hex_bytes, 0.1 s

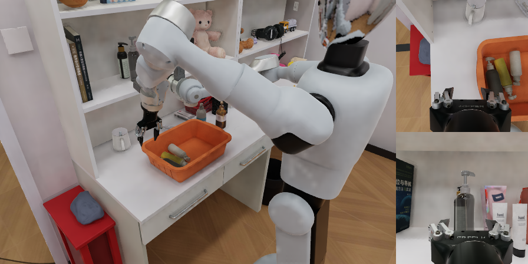R -237 410 1215, -72 -10 69, 69 0 72, 79. L -196 604 906, -18 96 20, 75 0 66, 62. Camera 835, 0 53 85, 100 0 0

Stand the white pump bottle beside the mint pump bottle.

81980374F80080080037280080080080080080068D
